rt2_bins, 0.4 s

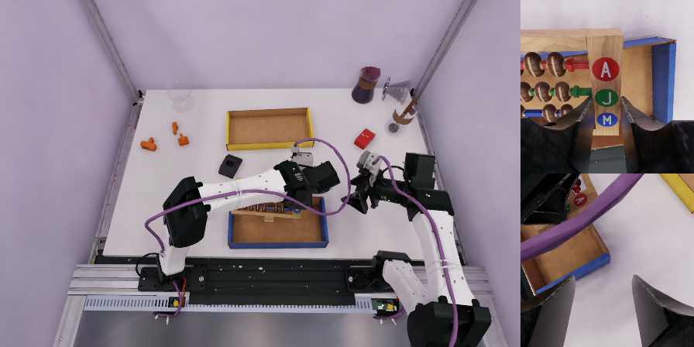R 206 -204 185, 43 78 -44, 88 -48 0, 57. L 202 -67 115, 48 -11 -87, -11 -99 6, 26. Camera -179 25 966, 49 2 -87, 1 -100 -2

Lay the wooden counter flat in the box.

0 124 127 127 128 126 128 82 121 123 121 132 143 141 255
